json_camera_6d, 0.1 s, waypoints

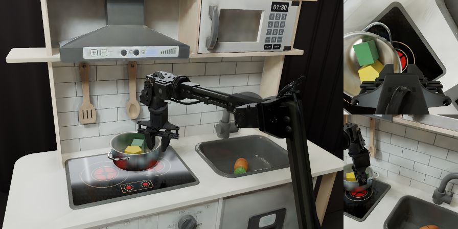R -32 69 690, 1 87 49, 96 13 -26, 23. Camera 384, 4 -93 -37
{"arm": {"position": [-0.032, 0.069, 0.690], "rotation": [0.289, -0.471, 0.833, 0.957, 0.132, -0.258], "gripper": 0.023}}

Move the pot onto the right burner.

{"arm": {"position": [-0.032, 0.076, 0.692], "rotation": [0.296, -0.469, 0.832, 0.955, 0.146, -0.257], "gripper": 0.022}}
